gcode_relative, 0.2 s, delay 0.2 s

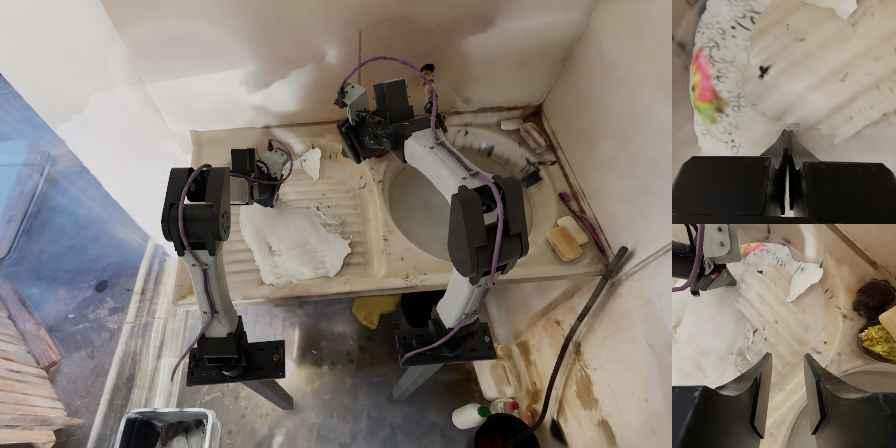R 432 -58 186, 57 57 -59, 71 -71 0, 31. L 458 148 -25, 58 -39 -72, -58 -82 -1, 0. Camera -184 13 894, 50 -3 -86, -8 -100 -2

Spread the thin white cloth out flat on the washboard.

T2 G91 G1 X-6.3 Y4.1 Z36.0 A0.2 B0.2 C0.4 S0.0
